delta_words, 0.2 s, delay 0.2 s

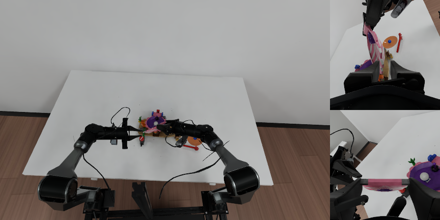R 13 793 460, -86 34 38, 51 58 64, 76. L -109 805 418, 84 47 26, 4 43 -90, 18. Camera 1053, 2 82 57, 100 -3 0

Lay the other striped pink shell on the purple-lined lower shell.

R left 1 tipaway 0 close 41 L right 15 down 9 away 8 tipaway 0 open 1
